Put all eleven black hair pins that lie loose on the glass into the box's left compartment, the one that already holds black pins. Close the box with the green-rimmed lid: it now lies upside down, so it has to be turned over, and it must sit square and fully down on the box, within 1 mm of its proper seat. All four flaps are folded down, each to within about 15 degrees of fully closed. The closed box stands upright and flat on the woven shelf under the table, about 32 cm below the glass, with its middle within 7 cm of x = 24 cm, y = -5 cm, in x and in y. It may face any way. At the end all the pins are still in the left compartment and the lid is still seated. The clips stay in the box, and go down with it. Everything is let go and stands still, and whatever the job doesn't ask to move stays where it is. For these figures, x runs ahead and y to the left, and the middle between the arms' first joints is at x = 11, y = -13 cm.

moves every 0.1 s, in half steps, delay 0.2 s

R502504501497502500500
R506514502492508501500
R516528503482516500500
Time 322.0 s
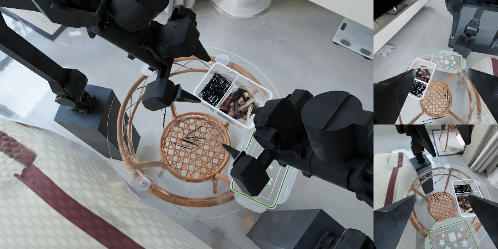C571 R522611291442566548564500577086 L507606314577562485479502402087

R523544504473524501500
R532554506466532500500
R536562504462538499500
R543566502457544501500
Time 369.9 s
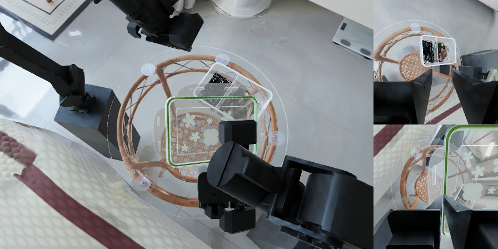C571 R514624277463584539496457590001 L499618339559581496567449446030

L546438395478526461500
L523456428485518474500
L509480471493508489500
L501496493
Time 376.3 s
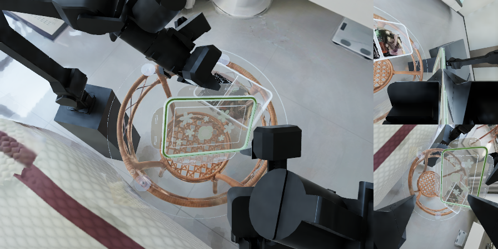C571 R523604268464584539496456590085 L514609312577557473538424447001

hold
L500500500536524485499
L500500500571546474499
L500500500593560466499
L500500500589560468499
L502500501589558468499
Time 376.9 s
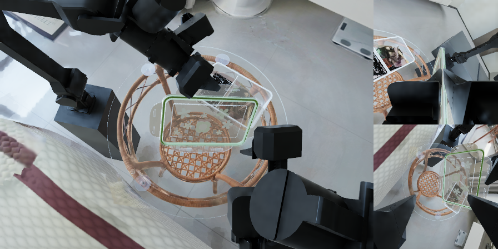C571 R523604268464584540496456590085 L514609311578557473509447416001

L500500503591558466499
L500502500589558468499
L500502500589558468499
L499500502589558468499
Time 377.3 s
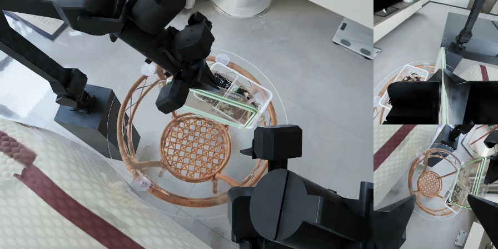C571 R523604268464584540496456590085 L514608311578556472468498405001

L500500500589558468499
L500500500589558468499
L499500502589558468499
L499500502555534481499
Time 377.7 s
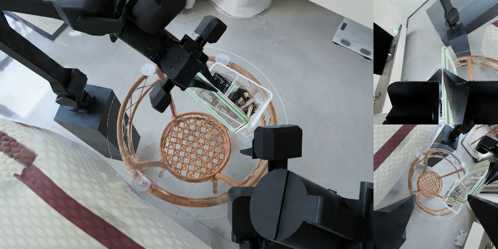C571 R523604268464584540496456590085 L514609311578555472440557444001

L500500500519510493499
hold
hold
hold
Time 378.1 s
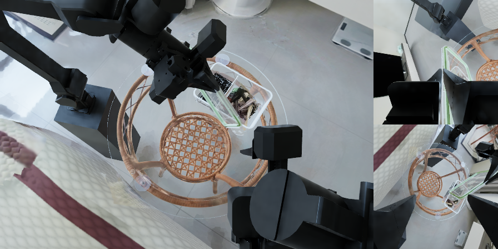C571 R523604268464584540496456590085 L514609311579555472439576478001

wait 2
L503502503
L513504506500498497499
L525506511499496492499
L535512514500496487499
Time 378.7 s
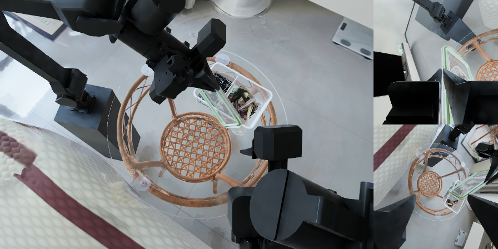C571 R523604268464584540496456590085 L514609311579555472439576478001

L543514520502494486499
L548516527504492483499
L550518531504490480499
L550518537504490477499
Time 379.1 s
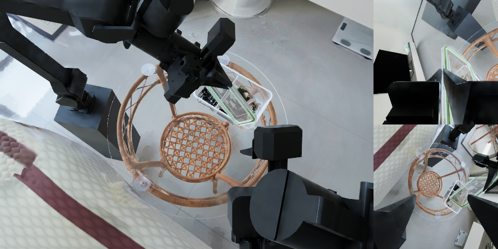C571 R523604268464584540496456590085 L522611314585547475447582476001

L546520541504490477499
L539516543505488475499
L534518544505488475499
L527518546504488477499
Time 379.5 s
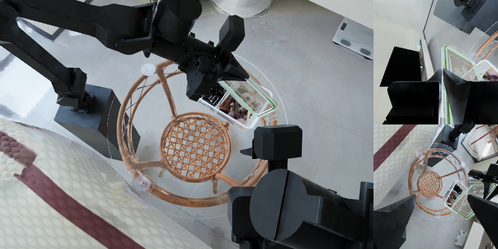C571 R523604268464584540496456590085 L531615322592534482463589475001

L520516545504488477499
L512514541505490478499
L505512538505490481499
L500508534506492484499
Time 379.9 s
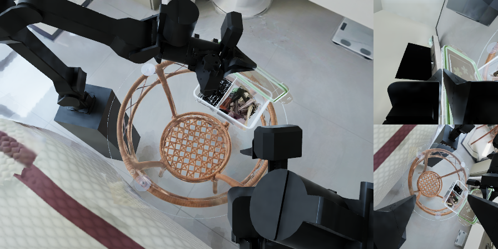C571 R523604268464584540496456590085 L536618331598519491480595476001

L499508526505494488499
L497504519503494490499
L498504512502496494499
L499502504
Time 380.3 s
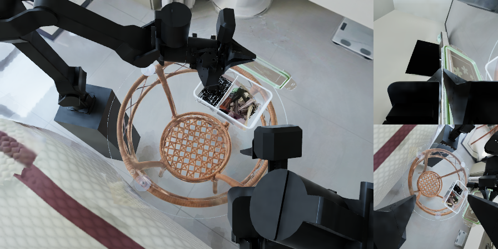C571 R523604268464584540496456590085 L537619337600508497491597478001

hold
hold
hold
hold
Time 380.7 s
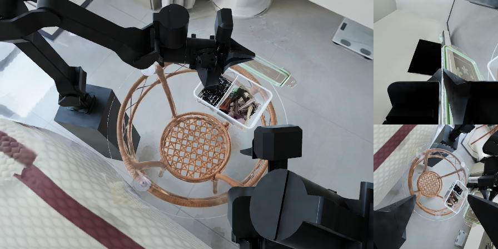C571 R523604268464584540496456590085 L537620338600506498493597479001

R502502504499504502500 L502514504
R505504509496508502500 L504522508
R507506511496510502500 L504530508499500502499
R507508511496510502500 L502530507
R505508509496510502500 L502528507497498500499
R507506511495512503500 L504528508
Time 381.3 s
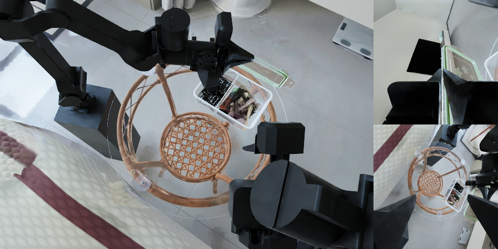C571 R524605270465585539502458591085 L537625340600507498493597478001

R507508511496512502500 L505530507
R505506507497508500500 L503522505
R508508512494512501500 L497516497
R513512519492518504500 L492514488
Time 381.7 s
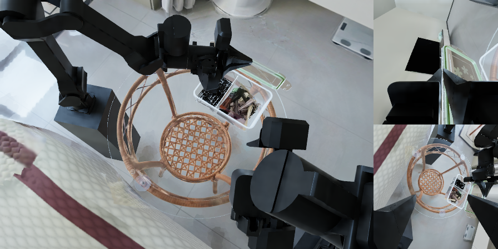C571 R525607272467586540509461592085 L538630341600507500493597478001

R516516521491522505500 L490516484499500502499
R513514516493516502500 L492514488
R513512516493518502500 L492510485497500503499
R514514517492520504500 L490510481493500505499
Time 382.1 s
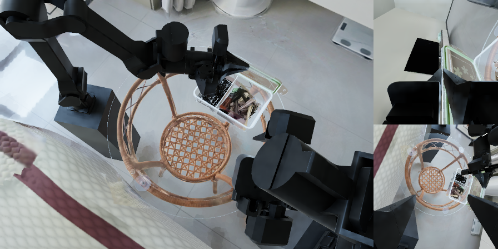C571 R527609275470587539520466592085 L536633339600507499492597478001

R517516520492522504500 L488512480491500505499
R513512516493518502500 L490508484492500504499
R513510516495518503500 L489508485491500505499
R516514516493520505500 L488508483488500508499
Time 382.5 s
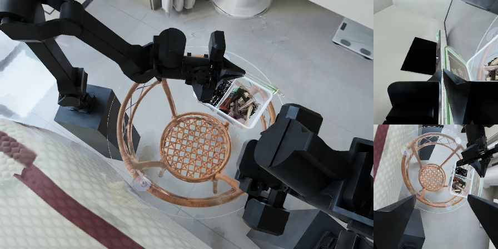C571 R531612278474589539535471589085 L534635335599510499490596473001

R519516518492524504500 L488512480484500510499
R514512514492518504500 L490512484488500508499
R514510512495516503500 L490512487492500506499
R515512513495518503500 L492512485495500503499
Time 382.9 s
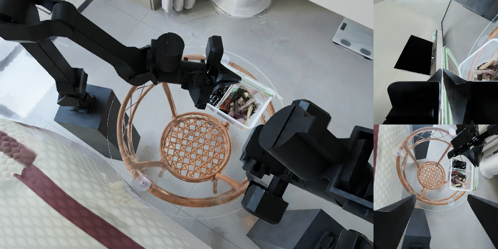C571 R533614281477590538547476585085 L532637332599515498485593466001

R516514516492520504500 L490514484495502503499
R516514516492520504500 L492514485495500503499
R517514514493520505500 L492516488
R518514513495520503500 L492518485
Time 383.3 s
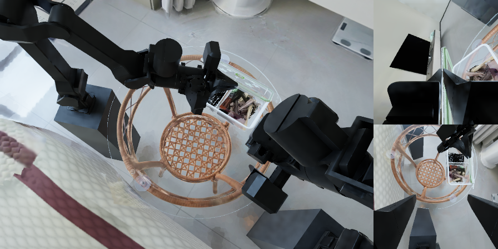C571 R536616284480591537558480579085 L530639329598518497482591462001

R517512514495520503500 L492518488
R517512514493520505500 L493518486
R517514511493520505500 L493518489503500497499
R519514511492520504500 L493518489507500495499
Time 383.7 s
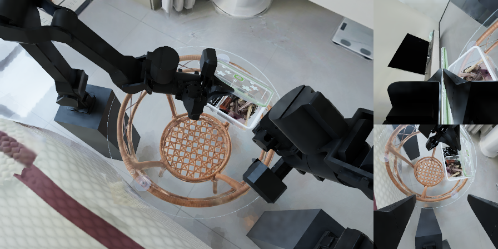C571 R540619286483592536569485571085 L528642327598518497482591462001

R518512510493520505500 L493520489508500496499
R518512513495520503500 L493518489507500495499
R510510506496512502500 L495512493
R509506505496510502500 L497510495505500497499
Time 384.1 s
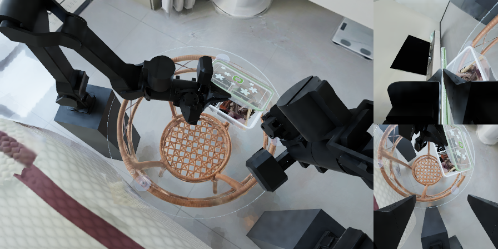C571 R543622288485593534578490561085 L527646324599516498484593465001

R513508506496514502500 L498514496505500497499
R512508507496514502500 L497512495505500497499
R510510506496512502500 L497508495505500497499
R510508506497512503500 L497510495
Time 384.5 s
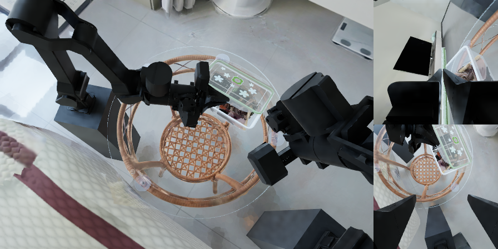C571 R546623290488594532585493553085 L526648323599513498487594469001

R510508506497512503500 L497510495504500498499
R509504505497510503500 L498510496504500498499
R507506504496508502500 L497508497
R506506502497508500500 L498508496504500498499
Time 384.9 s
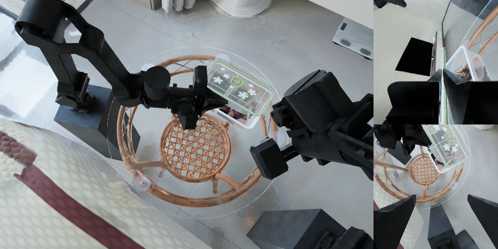C571 R547625291489594532588495547085 L525650322599511498489595471001

R509506502497508500500 L500508497
R509506502497508503500 L498506496503500497499
R507506504497508503500 L497506497
R503504503 L497506497
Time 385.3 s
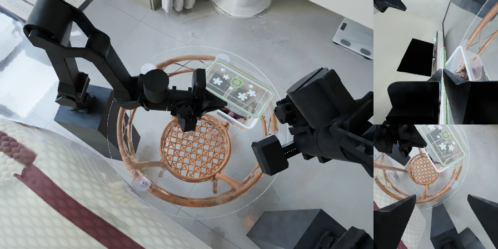C571 R549625291489595531591496542085 L525651322599510499490596474001

R506502502499506502500 L498506499503500500499
R507504504497506500500 L497506497
R507504504497508500500 L497508497504498498499
R506504502499508502500 L498508496
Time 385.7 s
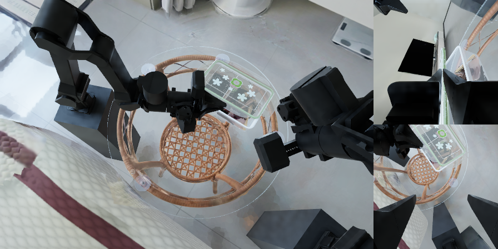C571 R550626292489595530592498538085 L525652321600509499491596475001

R506504502499508502500 L500506497504500498499
R506504502 L500504497
R504502501
hold
